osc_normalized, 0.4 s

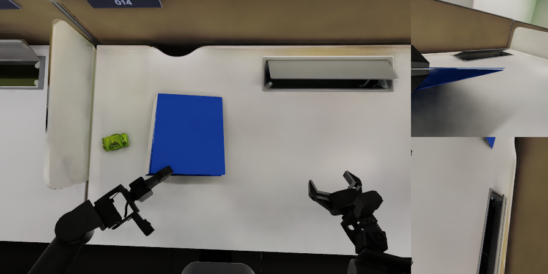R 245 -337 144, 76 22 -61, 27 -96 -1, 107. L 239 170 131, 57 -76 -32, -33 15 -93, 2. Camera 304 13 868, 7 4 -100, 2 -100 -4

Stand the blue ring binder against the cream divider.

[0.000, 0.000, 0.000, 0.000, 0.000, 0.000, -1.00, 0.000, 0.000, -0.005, -0.007, 0.005, -0.001, 1.00]
